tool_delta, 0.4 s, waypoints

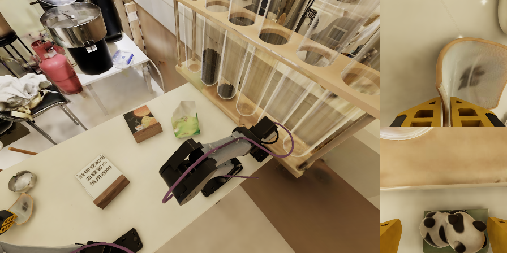R 279 675 357, 44 82 35, 60 2 -80, 75. L -614 676 79, 18 89 42, 29 -46 84, 4. Camera 705, 0 83 56, 100 0 0

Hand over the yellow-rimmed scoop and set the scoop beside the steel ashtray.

R501504504497501499501 L501496501502503501496
